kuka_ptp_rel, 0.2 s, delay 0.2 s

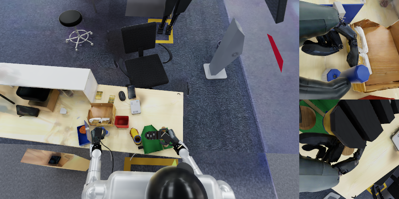R joints -2 -3 28 -97 18 11 10, 347 -57 162, 5 85 -52, 100 0 9, 55, tips 23 88 131, 2 165 142, -23 94 76, -48 99 82, -69 120 74. L joints 4 17 5 -80 1 10 -3, 411 381 137, 69 -61 -40, -66 -76 2, 16, tips 20 -65 81, 8 -129 134, -18 -101 65, -33 -120 76, -54 -128 64. Camera 46 55 1357, 45 -2 -89, -1 -100 2

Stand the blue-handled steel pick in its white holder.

R: GRIP(5.1)
L: PTP_REL {A1 -0.58, A2 0.15, A3 -0.32, A4 2.61, A5 -0.10, A6 -0.22, A7 -2.42}
L: GRIP(0.0)
